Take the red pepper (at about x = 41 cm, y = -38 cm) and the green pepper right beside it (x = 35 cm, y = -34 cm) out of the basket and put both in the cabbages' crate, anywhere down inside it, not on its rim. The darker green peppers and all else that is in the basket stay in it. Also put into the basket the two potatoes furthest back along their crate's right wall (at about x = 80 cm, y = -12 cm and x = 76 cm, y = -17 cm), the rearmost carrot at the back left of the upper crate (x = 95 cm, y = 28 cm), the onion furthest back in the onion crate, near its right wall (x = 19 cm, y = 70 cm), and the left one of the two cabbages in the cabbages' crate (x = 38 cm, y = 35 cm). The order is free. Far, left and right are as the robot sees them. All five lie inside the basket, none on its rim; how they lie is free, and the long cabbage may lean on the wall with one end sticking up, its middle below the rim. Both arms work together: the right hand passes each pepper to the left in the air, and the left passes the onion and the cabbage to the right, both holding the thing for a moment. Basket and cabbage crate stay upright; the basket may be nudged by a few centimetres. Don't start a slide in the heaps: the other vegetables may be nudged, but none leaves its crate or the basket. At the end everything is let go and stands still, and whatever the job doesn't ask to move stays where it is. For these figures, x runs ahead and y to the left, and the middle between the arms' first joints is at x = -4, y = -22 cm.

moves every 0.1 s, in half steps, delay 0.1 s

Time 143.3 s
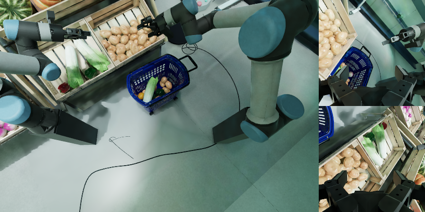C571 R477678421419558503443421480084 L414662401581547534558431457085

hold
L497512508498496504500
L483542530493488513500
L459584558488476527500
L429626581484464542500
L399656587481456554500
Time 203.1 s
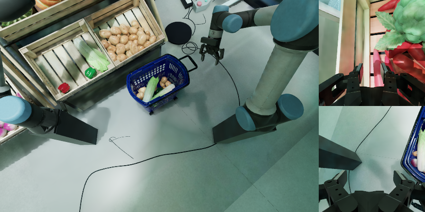C571 R579717397499586448424533556085 L379629546496566575542570442034

hold
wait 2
L501508508504500496500
L502516518507498493500
L502524524509498491500
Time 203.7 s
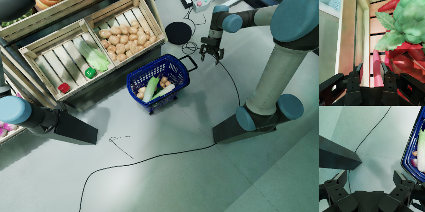C571 R579717397499586448424533556085 L379630547498564577543570443034

L500526524507498491500
L500526524507498489500
L498522522505498492500
L498520522504498496500
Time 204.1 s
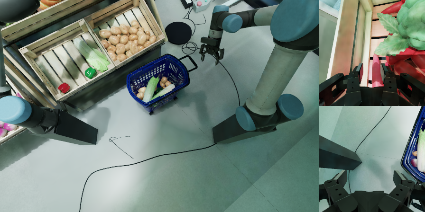C571 R579717397499586448424533556085 L380634551500560580548570447034

L496518520
L496520522
L496520520
L496518518
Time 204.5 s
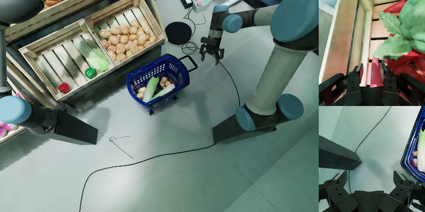C571 R579717397499586448424533556085 L380638555500560580548570447034

L495516516
L493514515
L495512514
L493512511
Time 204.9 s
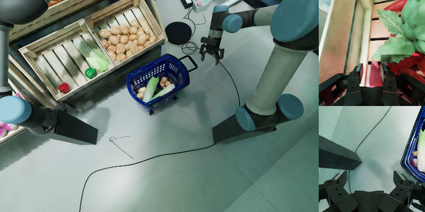C571 R579717397499586448424533556085 L381640557500560580548570447034

L493512511
L491512509
L493510509
L493510509
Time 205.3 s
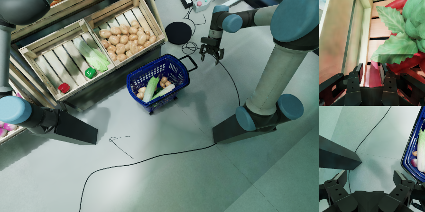C571 R579717397499586448424533556085 L380642559500560580548570447034

L493508509
L493508507
L492508505
L494508505
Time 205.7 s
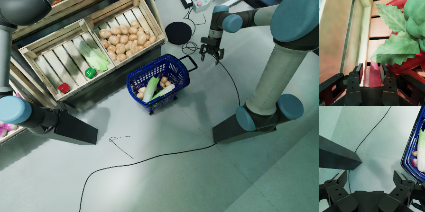C571 R579717397499586448424533556085 L380643560500560580548570447034

L493508507
L495506507
L492506505
L492506503
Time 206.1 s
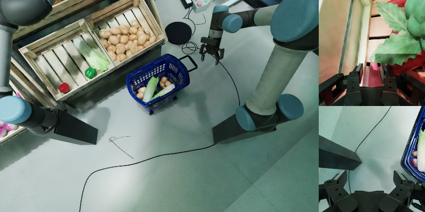C571 R579717397499586448424533556085 L380644561500560580548570447034

L492506503
L492508505
L492508505
L492508505
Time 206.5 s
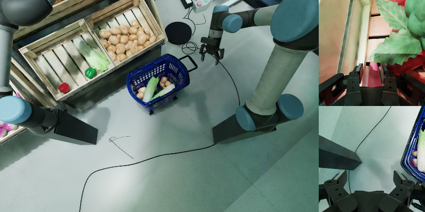C571 R579717397499586448424533556085 L380645561500560580548570447034

L492506503
L492506505
L492504503
L494504503
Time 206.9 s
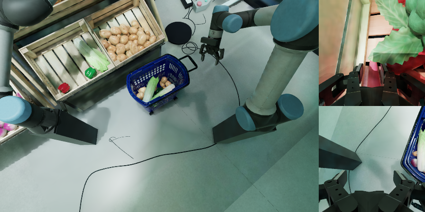C571 R579717397499586448424533556085 L379646561500560580548570447034

L494502501
L494500503
L494500501
L496500500
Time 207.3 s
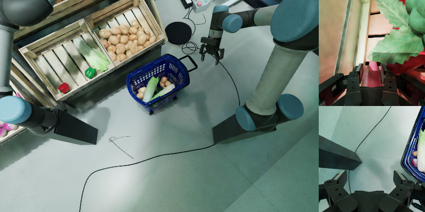C571 R579717397499586448424533556085 L379646562500560580548570447034

hold
L498496500
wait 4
L498498502
L495498507
L496500504
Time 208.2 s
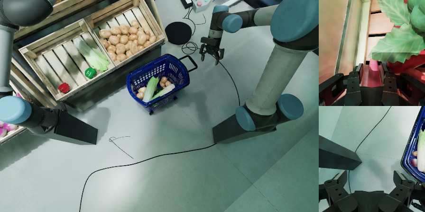C571 R579717397499586448424533556085 L378645562500560580548570448034

L496504504
L496506504
L497502506
L498506504
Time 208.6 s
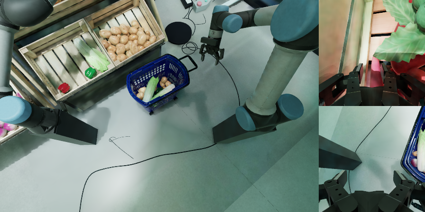C571 R579717397499586448424533556085 L377645563500560580548570448034

L498506504
L496508504
L496508504
L496510504
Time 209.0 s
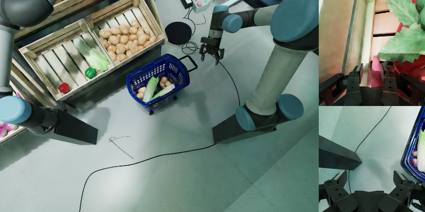C571 R579717397499586448424533556085 L377644563500560580548570448034

L496508504
L498510504
L498512502
L498516502
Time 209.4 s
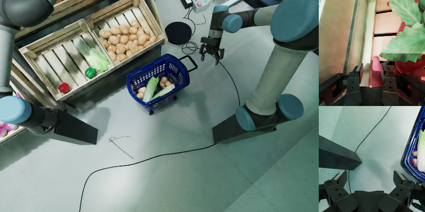C571 R579717397499586448424533556085 L376644564500560580548570448034

L498516502
L498518504
L498516502
L498518502
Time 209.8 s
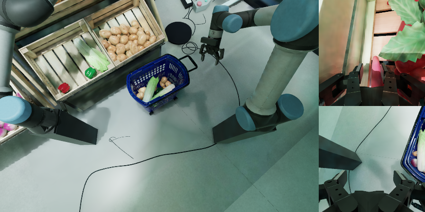C571 R579717397499586448424533556085 L377644564500559580548570448034

L498518502
L498514502
L498514502
L498512502
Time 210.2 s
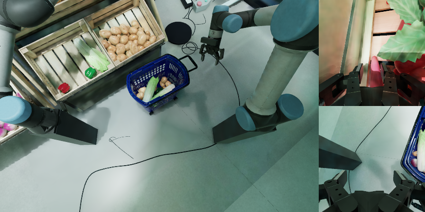C571 R579717397499586448424533556085 L376645564500560580548570448034

L498512502
L498508500
L500504500
hold
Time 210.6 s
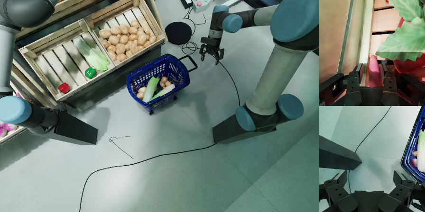C571 R579717397499586448424533556085 L376647564500560580548570447034

hold
hold
hold
L500500500500500500466
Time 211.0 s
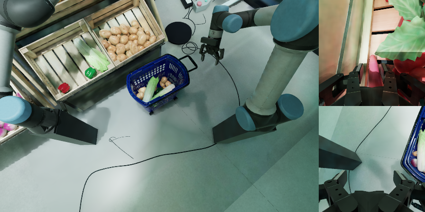C571 R579717397499586448424533556085 L376647564500560580548570447034

L500500500500500500466
L502500500500500500469
L502500500500500500482
L500500500500500500484
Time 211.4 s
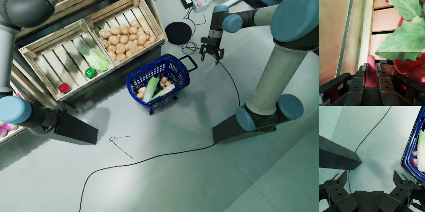C571 R579717397499586448424533556085 L376647564500560580548570447017

L500500500500500500484
L502500500500500500484
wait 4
L501484488
L502468478
L498442458
L495428446
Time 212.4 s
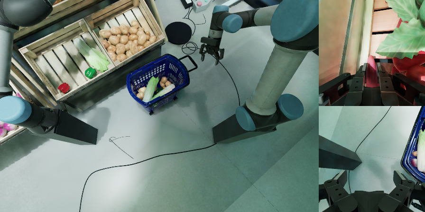C571 R579717397499586448424533556085 L376643561500560580548570447017

L508412429500506502490
L523404420500512504490
L553406419501524508490
L572414423499530512490
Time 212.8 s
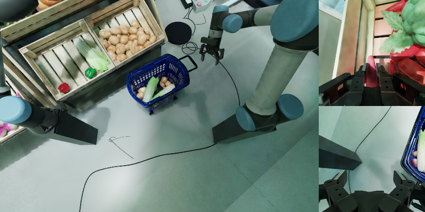C571 R579717397499586448424533556085 L379628548504561579543571444017

L584418426499534514490
L584420424499534514490
L582420425499534514490
L584420424499534514490
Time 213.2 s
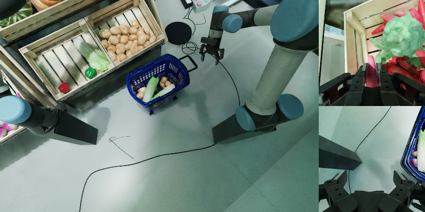C571 R579717397499586448424533556085 L394615535515562577523573436017

L582420425497534514490
L584420424497534514490
L582420427499534514490
L584418424499534514490
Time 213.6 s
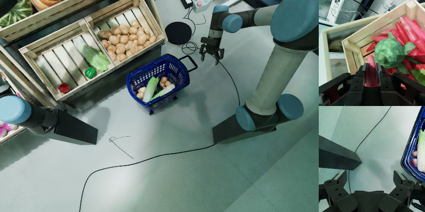C571 R579717397499586448424533556085 L410602522525566571502573432017

L572426431499530512490
L565432438499528510490
L537456463501516506490
L517472482502508502490
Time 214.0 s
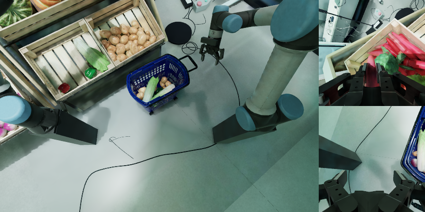C571 R579717397499586448424533556085 L421592511532569565485572432017

L500488496
L500488496
L500490496
L500490496
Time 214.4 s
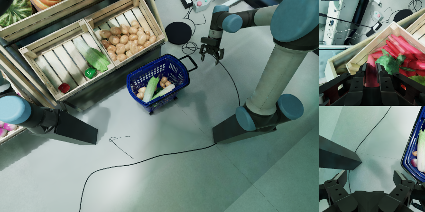C571 R579717397499586448424533556085 L422591511532568566485572432017

L500492498
L500494498
hold
hold
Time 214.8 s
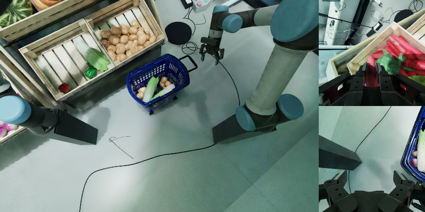C571 R579717397499586448424533556085 L421590511532568566485572433017

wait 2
L548556494492510505490
L669702463475540516490
L657690464477536516490
L750824398462562525490
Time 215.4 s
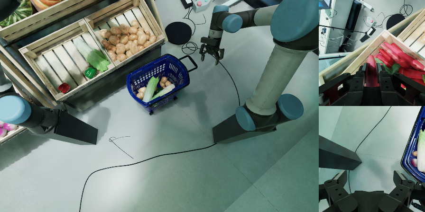C571 R579717397499586448424533556085 L443614506537577552468564430017

L660718424475540516490
L623672439479532514490
L668770359468552521490
L655756364470548519490
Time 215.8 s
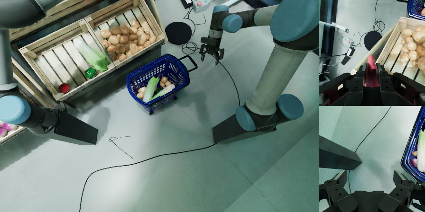C571 R579717397499586448424533556085 L466646493539586533448551431017

L623708389475540514490
L640796295464558521490
L614756317470550519490
L589708350475540514490
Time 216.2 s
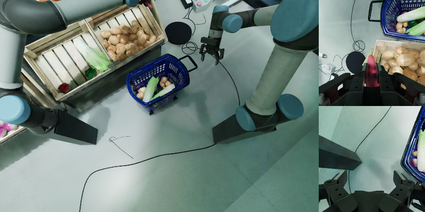C571 R579717397499586448424533556085 L493696460534594501421529446017

L580768266464554519490
L557724300469544517490
L542678340475534514490
L516700294469540515490
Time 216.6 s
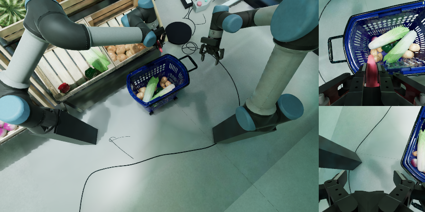C571 R579717397499586448424533556085 L504728432525595480409516462017

L506674321473534514490
L489732242464548519490
L477646329475530514490
L478620359479526510490
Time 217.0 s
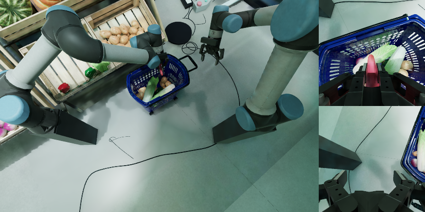C571 R579717397499586448424533556085 L503763392507590457401501485017

L491534465494506503490
L496510498
L494508499
L494508499
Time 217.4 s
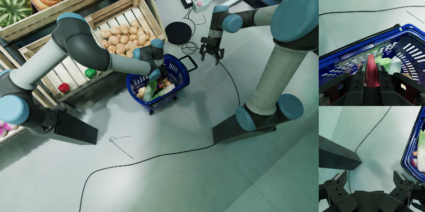C571 R579717397499586448424533556085 L502766388506589455401500488017

L496508498
L498504500
hold
hold
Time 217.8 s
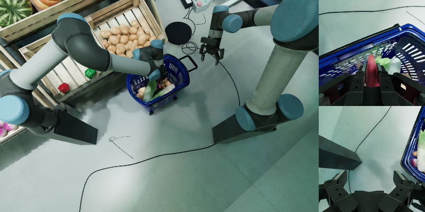C571 R579717397499586448424533556085 L502766388505589455401500488017

hold
L468564497496504502490
L388692482488514505490
L396676483488512503490
L350714465484514503490
L368670463486510501490
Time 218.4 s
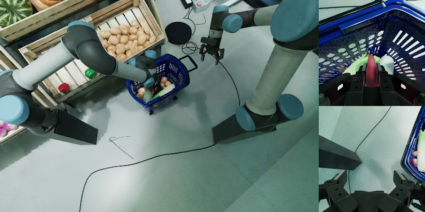C571 R579717397499586448424533556085 L486794385500586449400497495017

L389640468490510503490
L467536491
hold
hold
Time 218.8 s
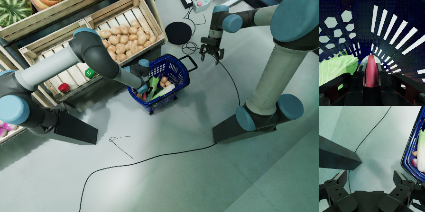C571 R579717397499586448424533556085 L471812380497584445400496499017

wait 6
L500510500
L496522500
L494532499
L492534499
L494536499
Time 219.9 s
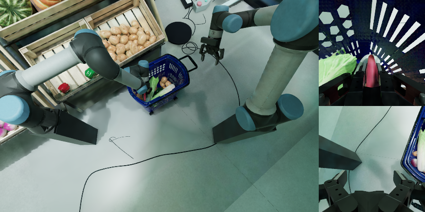C571 R579717397499586448424533556085 L471816380497584445400496499017

L494530499
L496526498
L496522498
L496524498
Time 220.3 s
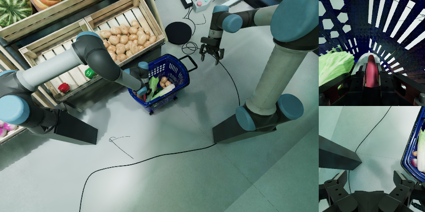C571 R579717397499586448424533556085 L470820380497584445400496499017

L494524499
L496518500500500500520
L496510500500500500520
L498504500500500500520
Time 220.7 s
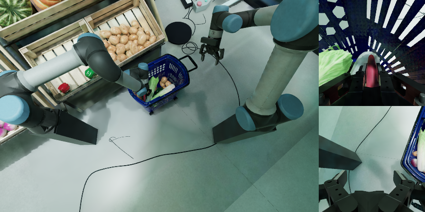C571 R579717397499586448424533556085 L469822380497584445400496499026

L498502498500500500511
L504474502
L510448503
L514416505
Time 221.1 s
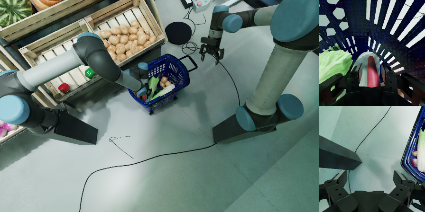C571 R579717397499586448424533556085 L470818380497584445400496499037

L512404503
L508390499500500500540
L504384498500500500540
L502380498500500500540
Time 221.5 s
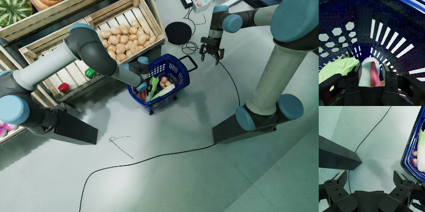C571 R579717397499586448424533556085 L471799381497584445400496499051

L504382498500500500534
L504382498500500500522
L502384498500500500510
L502384498
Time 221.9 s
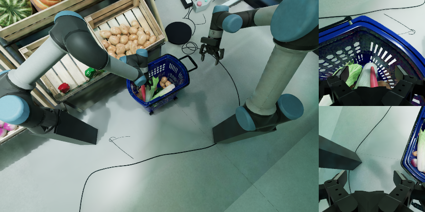C571 R579717397499586448424533556085 L471778381497584445400496499085

L502384498
L502398498
L502414498
L502454498
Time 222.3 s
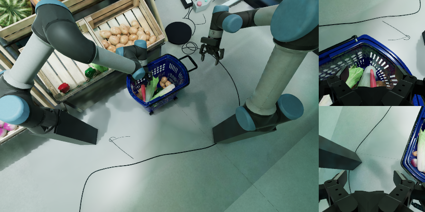C571 R579717397499586448424533556085 L471759381498584445400496499085

L502480498
hold
hold
hold
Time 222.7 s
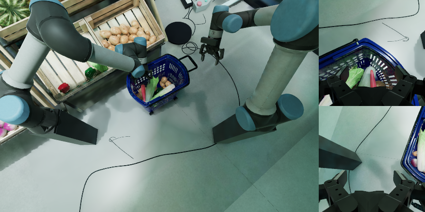C571 R579717397499586448424533556085 L471757381498584445400496499085

hold
hold
hold
hold
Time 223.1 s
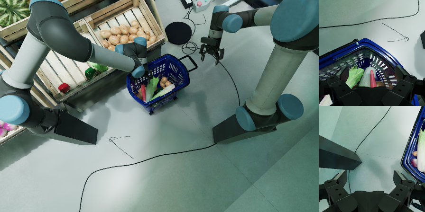C571 R579717397499586448424533556085 L472757381497584445400496499085

hold
hold
hold
hold
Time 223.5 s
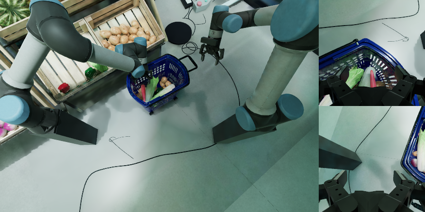C571 R579717397499586448424533556085 L472757381497584445400496499085

hold
hold
hold
hold
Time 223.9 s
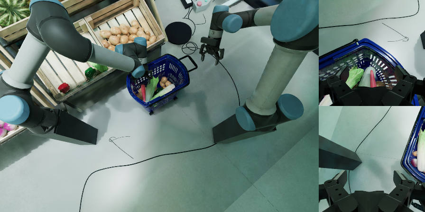C571 R579717397499586448424533556085 L472757381497584445400496499085

done
